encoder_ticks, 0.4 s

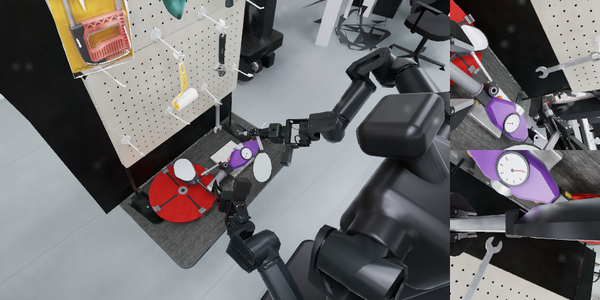R joints -88 -48 135 -127 19 56 -7, 501 -117 241, 84 39 -38, 16 50 85, 18. L joints 21 15 -8 -128 -15 26 -31, 432 122 216, 78 -52 -36, -62 -73 -29, 58. Camera 82 490 1069, 42 -45 -79, -72 -69 0
1046,1507,3578,604,2261,2690,1971,18,2281,2220,1959,592,1881,2346,1693,58

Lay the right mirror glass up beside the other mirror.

1183,1657,3517,765,2351,2728,1839,4,2293,2093,1981,464,2045,2586,1778,49
